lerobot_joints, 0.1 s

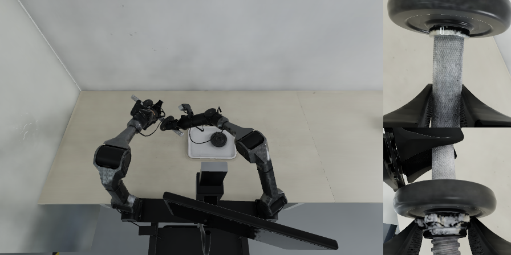R joints 33 128 -93 82 48 -53, 371 139 154, 3 89 -45, 53 -40 -75, 45. L joints -13 99 -65 7 24 -73, 441 218 158, 59 -7 -80, 65 -54 53, 24. Camera -160 38 1046, 51 0 -86, 0 -100 1
{"right_j1.pos": 33.5, "right_j2.pos": 128.1, "right_j3.pos": -93.0, "right_j4.pos": 82.3, "right_j5.pos": 48.0, "right_j6.pos": -52.5, "right_grip.pos": 46, "left_j1.pos": -13.2, "left_j2.pos": 99.3, "left_j3.pos": -65.0, "left_j4.pos": 7.3, "left_j5.pos": 23.5, "left_j6.pos": -73.5, "left_grip.pos": 24}

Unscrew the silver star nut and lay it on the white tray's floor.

{"right_j1.pos": 36.8, "right_j2.pos": 123.9, "right_j3.pos": -91.3, "right_j4.pos": 72.1, "right_j5.pos": 37.5, "right_j6.pos": -51.0, "right_grip.pos": 28, "left_j1.pos": -13.4, "left_j2.pos": 99.2, "left_j3.pos": -65.0, "left_j4.pos": 7.1, "left_j5.pos": 23.6, "left_j6.pos": -74.0, "left_grip.pos": 0}
